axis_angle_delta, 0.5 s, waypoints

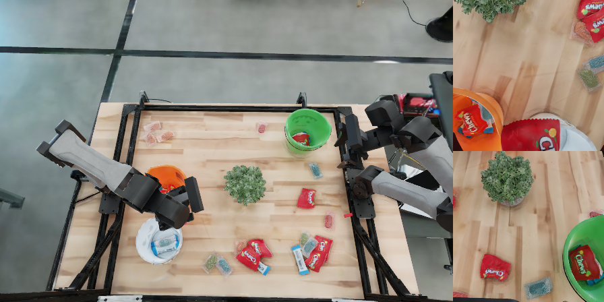R 65 -330 207, 2 67 -74, 100 -2 1, 74. L -134 203 187, 8 -30 -95, -95 -30 1, 49. Camera -305 24 1045, 41 1 -91, 2 -100 -1

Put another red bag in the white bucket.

right position: 0.0 -0.1 0.1; rotation: -0.88 0.47 0.10 0.4
left position: -4.1 4.9 -2.0; rotation: 0.39 -0.28 -0.88 6.6; gripper: 4.3
